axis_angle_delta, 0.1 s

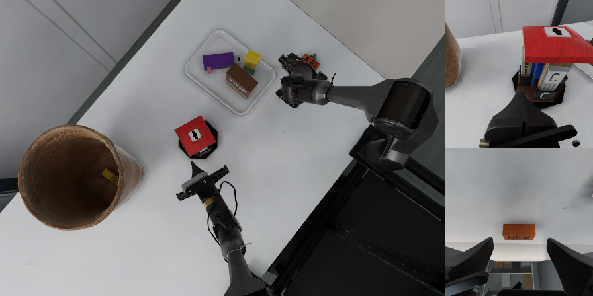R 334 -372 48, 4 -65 -75, 100 6 1, 84. L 410 89 69, 83 -30 -47, -35 -94 -1, 0. Camera 335 44 938, 5 -6 -100, -77 -64 0

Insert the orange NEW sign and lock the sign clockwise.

right position: -0.1 -1.4 -0.6; rotation: -0.77 0.48 -0.42 0.9
left position: 0.0 0.0 0.0
